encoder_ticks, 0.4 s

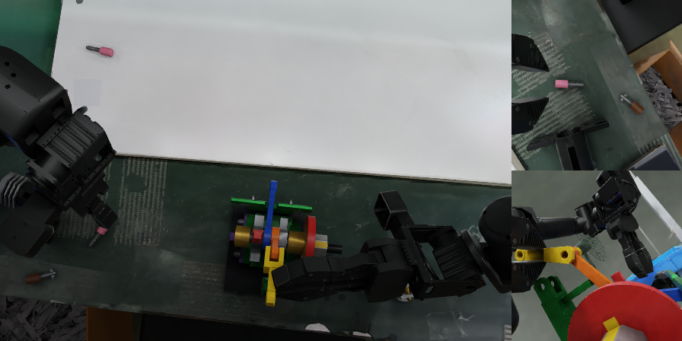R joints -92 -61 140 -112 -156 50 43, 184 -29 186, -20 97 15, -58 0 -82, 14. L joints -88 63 -101 -111 -11 -70 -84, 266 279 75, -16 7 -98, 50 86 -2, 33. Camera 203 9 893, 18 2 -98, 9 -100 0
1007,1352,3637,769,276,2615,2532,14,1041,2761,898,789,1922,1252,1089,33

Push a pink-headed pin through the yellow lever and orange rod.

1007,1352,3637,769,276,2615,2532,0,1067,2757,908,791,1884,1246,1110,34
